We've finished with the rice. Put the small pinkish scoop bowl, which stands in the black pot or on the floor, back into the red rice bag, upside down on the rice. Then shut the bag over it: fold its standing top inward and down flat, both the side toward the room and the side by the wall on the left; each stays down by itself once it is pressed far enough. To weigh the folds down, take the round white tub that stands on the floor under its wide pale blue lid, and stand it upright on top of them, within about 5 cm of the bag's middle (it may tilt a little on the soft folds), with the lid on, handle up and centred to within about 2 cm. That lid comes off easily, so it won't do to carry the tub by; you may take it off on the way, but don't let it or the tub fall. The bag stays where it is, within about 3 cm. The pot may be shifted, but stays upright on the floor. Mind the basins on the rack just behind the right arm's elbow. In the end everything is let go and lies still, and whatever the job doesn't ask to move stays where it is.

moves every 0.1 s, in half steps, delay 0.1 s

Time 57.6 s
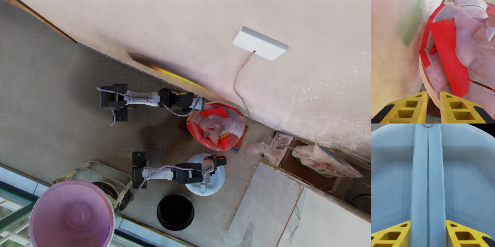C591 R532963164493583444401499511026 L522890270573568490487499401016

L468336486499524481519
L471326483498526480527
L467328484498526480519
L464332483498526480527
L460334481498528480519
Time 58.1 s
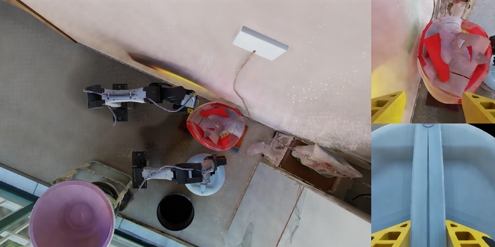C591 R532963164493583444401499511026 L513864270572567481477497403061

L459334482499528481527
L456334482499528481519
L470378482499522481509
L486426483500516483500
L490472485499512491500
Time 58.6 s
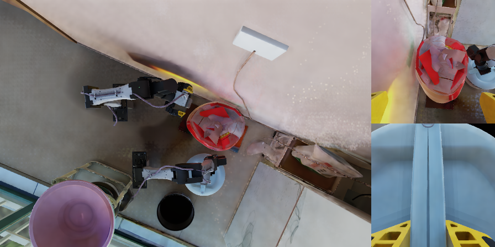C591 R532963164493583444401499511026 L506838269573562472466498406093

L490478490498508494500
L490478490499508496500
L492480491499506496500
L494478492500506493500
L497484495501504494500
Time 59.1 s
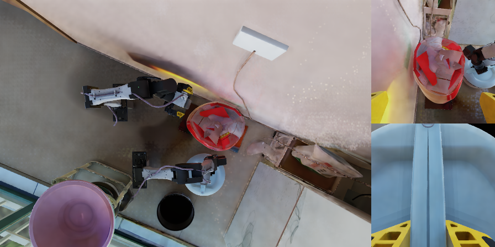C591 R532963164493583444401499511026 L506837268573562470463498407093

L496486498
L497488499
L497492499
hold
hold
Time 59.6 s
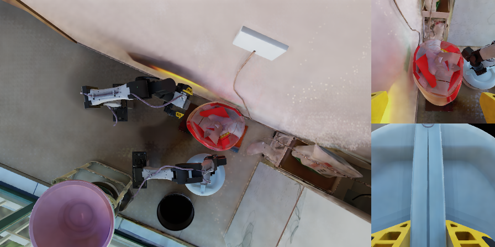C591 R532963164493583444401499511026 L505835267574560469461499408093

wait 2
R500486500
R500472500
R502444499
R502416499
R497402478500490493490
R494398456501480487490
R474424435500472493490
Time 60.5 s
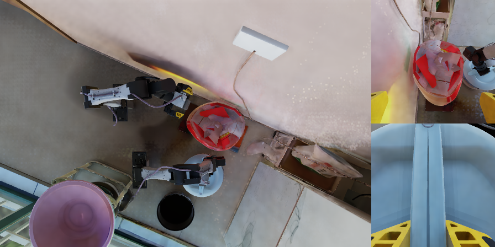C591 R529956163492583444400497509026 L505835267574560469461499408093

R462450424497466499490
R452470424496462505490
R465474449497470509490
R469472451497468507490
R477472445497464499490
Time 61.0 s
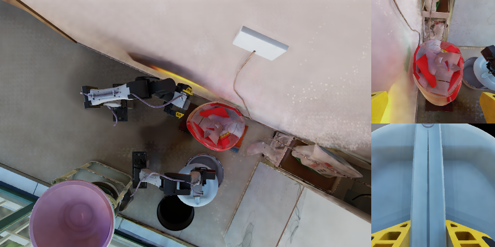C591 R520952149503583444400499493026 L505835267574560469461499408093

R463472433498462501490
R470474453499470506490
R470480457500466507490
R476480451503464501490
R468480440503460501490
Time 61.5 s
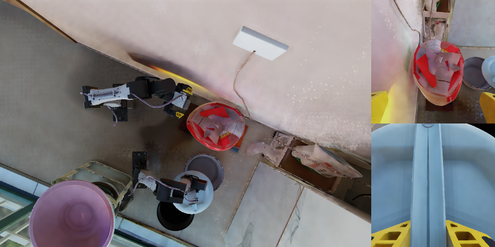C591 R512951138512582445403499477026 L505835268574560469462500408093

R475480457502466503490
R478484462502462503490
R482482456502460499490
R473482441502458496490
R484482460501464497490
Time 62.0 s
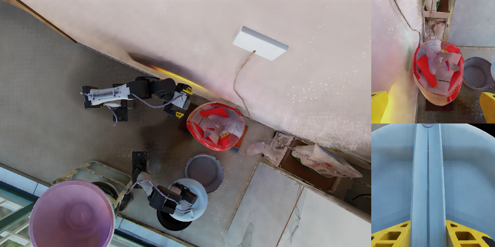C591 R503951125519583448407498463026 L505835268574560469462500408093

R488482465501460497490
R488480458501456494490
R479480442502454492490
R491480460500462493490
R498484465499456491490
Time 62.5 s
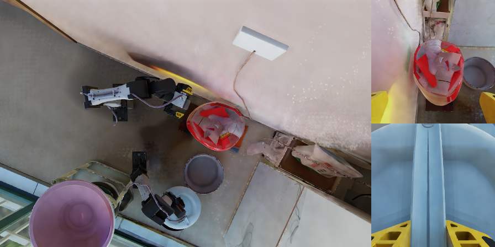C591 R491952112525585453414497449026 L505835268574560469462500408093

R496488459499452491490
R490490446498452490490
R503488459498460490490
R522506482498466490490
R529518497499474488490
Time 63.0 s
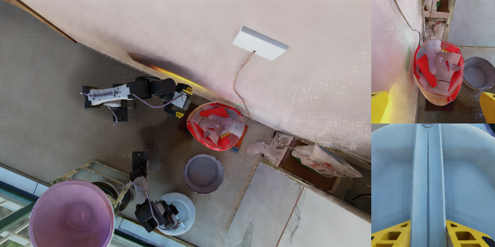C591 R486953105532585458424497436026 L505835268574560469462500408093

R525526497500482490490
R520518494500488490490
R521508485496490488490
R523504484496492488490
R521504488499492488490
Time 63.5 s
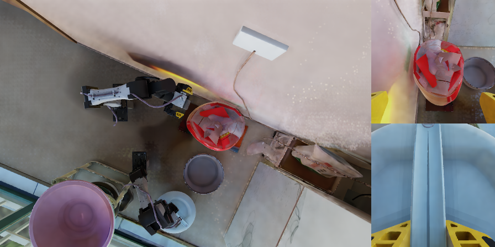C591 R487959105535585461428498431026 L505835268574560469462500408093

R519506492500492490490
R514510495502492492490
R510512498500494493490
R507510500501494494490
R505508504502494496490
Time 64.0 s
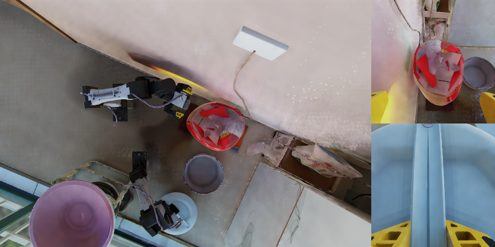C591 R488961103539583460429499430026 L505835268574560469462500408093

R506506505503494498490
R506504505503494498490
R506504505503494498490
R506504505503494498490
R503504505503494498490
R502504506
R502504506
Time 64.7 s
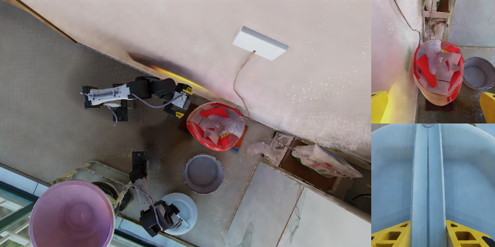C591 R489961102540582460430500429026 L505835268574560469462500408093

R503504508
R503504508
R501504509
R500504507
R500502507
R502502506
R502502506
R502502506
R502502506
R502502506
R501502504
R501502504
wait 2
R499500503503500501535
R501500504503500501535
R500494500500502500526
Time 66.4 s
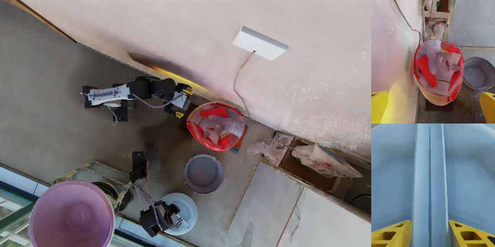C591 R489962104540584464431502428046 L505835268574560469462500408093

R502478482492504498500
R500466483492504498500
R502452482492504498500
R506426484490502500500
R516402474486502497500
R545390474485490496500
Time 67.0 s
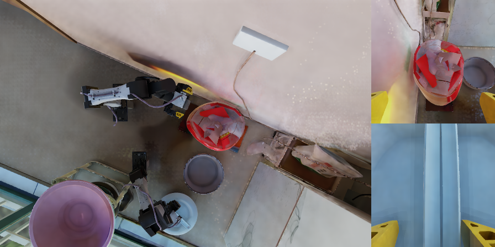C591 R487960108539587469431505427059 L505835268574560469462500408093

R568396482488476496500
R585408490488466496500
R595410483485462493500
R582418477483470493500
R582420482484468491495
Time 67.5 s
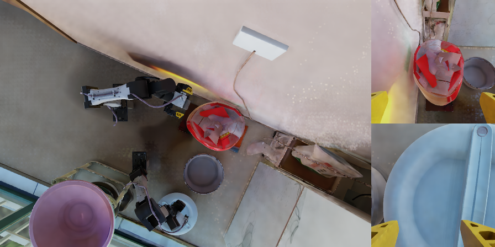C591 R498949114542589483447509416059 L505835268574560469462500408093

R585422490487464492495
R577426485484470491500
R584424488482466488500
R587424498486464490500
R575430492485470489500
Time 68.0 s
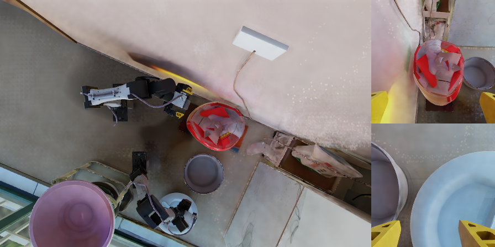C591 R508945118542591496463513408055 L505835268574560469462500408093

R581432495486468487500
R582438506490464490500
R573444500489470488500
R576454511491466487494
R572468523495462493494
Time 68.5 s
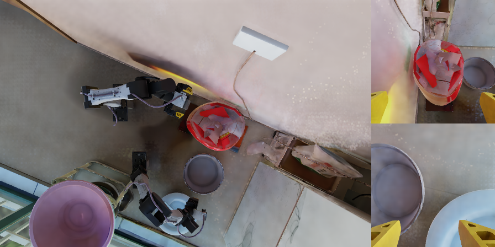C591 R520938123545589506484515402054 L505835268574560469462500408093

R562474516494470492500
R568474521493466490500
R570474527496462491500
R560476517496470491500
R564478522495468489500
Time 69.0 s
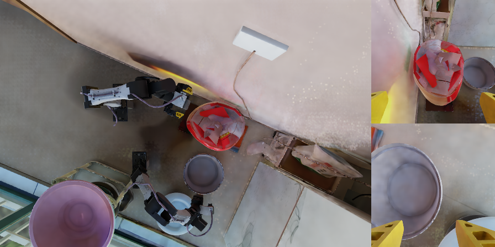C591 R530937132542589521506520402050 L505835268574560469462500408093

R558482523496470491500
R560484524495468489500
R546482514495478489500
R542482508495482489494
R539482504495484489494
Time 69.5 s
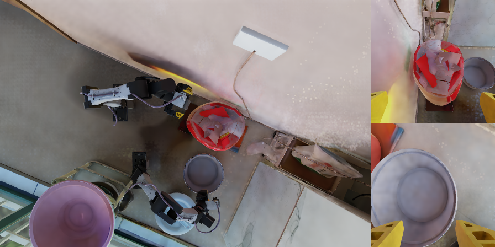C591 R536938139538587531522524406048 L505835268574560469462500408093

R542484508495484489500
R538484510494484492500
R535484508494486492500
R534482503493488490500
R533482502493488490500
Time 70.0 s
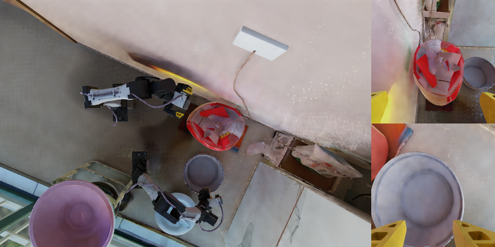C591 R540939142536586536530526408045 L505835268574560469462500408093

R533482502494488492500
R532482500494490492500
R529482497493492490500
R526480492492494491500
R525480490492496491500
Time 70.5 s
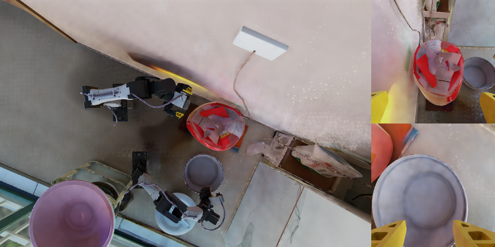C591 R541940144535585539535527410045 L505835268574560469462500408093

R524480488492498491500
R522480490493498493500
R522480490493498493500
R520482491493498493500
R513488494494498495500
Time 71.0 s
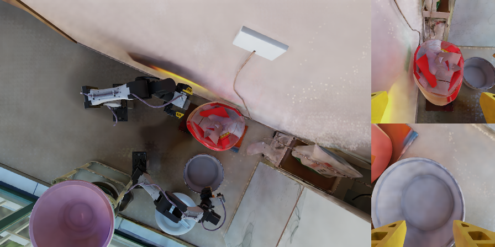C591 R543938144537585539536525410045 L505835268574560469462500408093

R505492494
R505492494
R503492493
R503492493
R502492496
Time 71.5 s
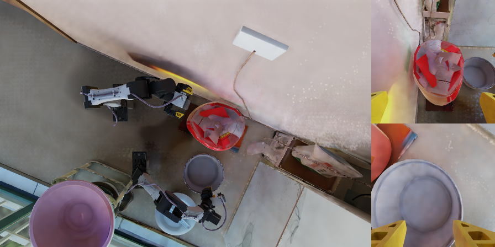C591 R544938144537585538537524410045 L505835268574560469462500408093

R502492496
R502492496
R503492498
R502492499
R502492499
R502492499
R502496499
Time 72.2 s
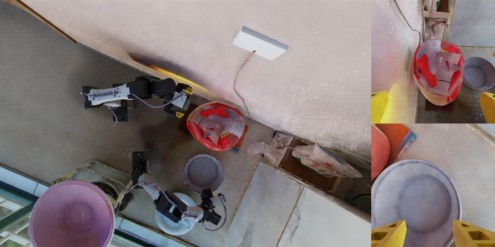C591 R544938143537585537537523410045 L505835268574560469462500408093

hold
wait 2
R499514496
R500528490
R499554481
R498582477
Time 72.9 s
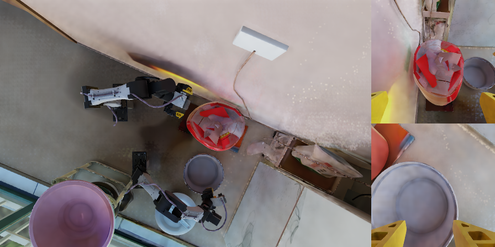C591 R546937142540584535539519410045 L505835268574560469462500408093

R492610474506500508500
R481624472508502512500
R479620473507502510500
R484614480506502508500
R484614487505500507500
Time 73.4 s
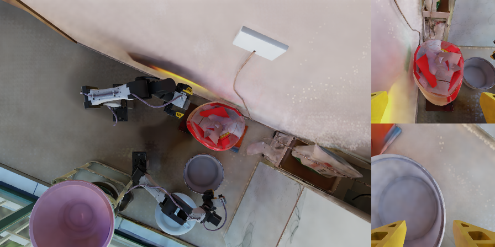C591 R548954136540585535538519410045 L505835268574560469462500408093

R483614493507500507500
R476598497508502509500
R476588500507502507500
R477578502506502505500
R478576503506502505500
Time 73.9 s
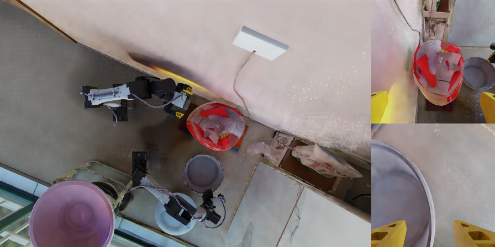C591 R548966135540585535539519410045 L505835268574560469462500408093

R473574507508502509500
R471570508508502509500
R473562507507502507500
R475558505507502507500
R475558505507502507500
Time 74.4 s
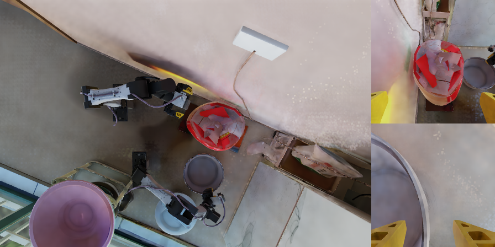C591 R549973134540585535539519410045 L505835268574560469462500408093

R473558507507502507500
R471560508508502509500
R470554509508502509500
R471548508507502507500
R470544509507502507500
